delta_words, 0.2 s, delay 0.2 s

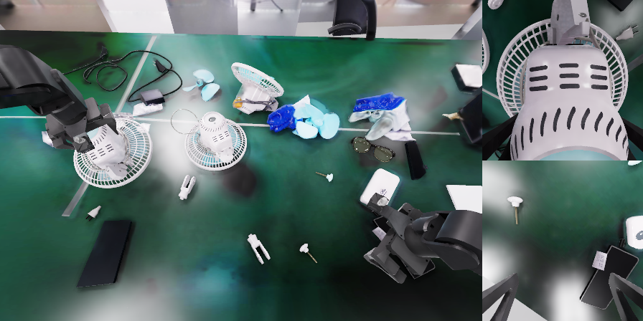R 300 498 86, -15 98 15, 71 0 70, 99. L -371 436 324, -1 100 4, -84 2 -54, 88. Base. Camera 633, -1 86 51, 100 1 0

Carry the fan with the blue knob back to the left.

R right 0 open 1 L left 15 down 38 away 22 tipnear 1 close 41 B500500500
